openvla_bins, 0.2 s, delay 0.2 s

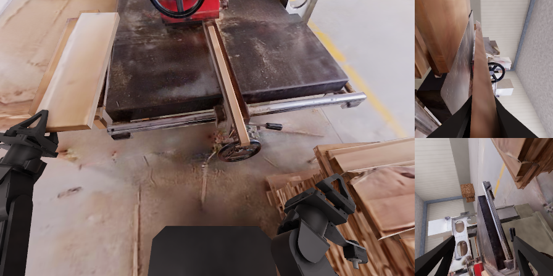R 259 107 407, 66 -48 58, -24 60 77, 72. L -406 -54 467, 8 -89 46, 2 -46 -89, 21. Base. Camera 481, 0 -50 -87

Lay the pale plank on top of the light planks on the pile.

145 139 142 129 129 137 227 114 128 140 123 131 130 0 128 128 128
